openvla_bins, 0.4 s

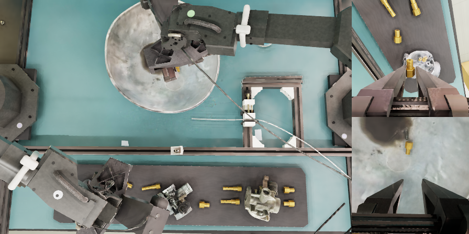R 15 -122 727, 2 17 98, 96 -29 3, 26. L -139 166 664, -5 16 99, -38 91 -17, 13. Camera 793, 0 -18 -98

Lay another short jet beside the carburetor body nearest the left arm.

121 120 142 127 130 137 99 132 142 136 128 126 127 0
